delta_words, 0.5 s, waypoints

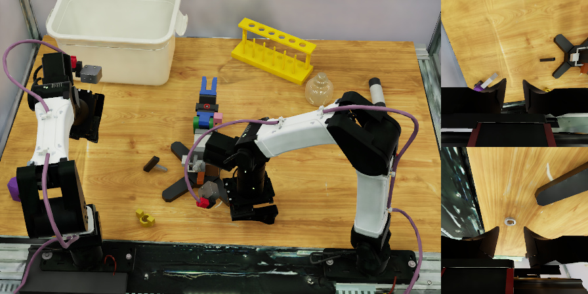R 99 1162 793, 0 100 1, -20 -1 98, 56. L -303 1040 915, 11 82 56, 98 0 -19, 39. Camera 1199, 0 77 64, 100 0 0

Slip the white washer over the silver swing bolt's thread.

R right 3 down 21 near 3 tipright 1 open 1 L open 1
